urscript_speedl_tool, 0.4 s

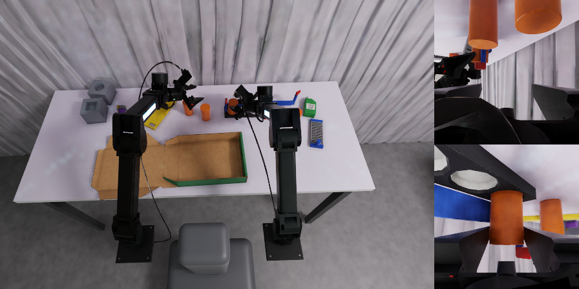R 66 935 755, -69 52 51, -61 -2 -80, 46. L -99 855 758, 81 40 43, -46 -1 89, 74. Camera 1004, -1 87 50, 100 2 0

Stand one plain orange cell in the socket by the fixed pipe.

speedl(in_tool([-0.001, -0.004, -0.001, 0.00, -0.01, 0.00]), a=5) # right
rq_move(255) # right
speedl(in_tool([0.000, 0.000, 0.000, 0.00, 0.00, 0.00]), a=5) # left
rq_move(32) # left
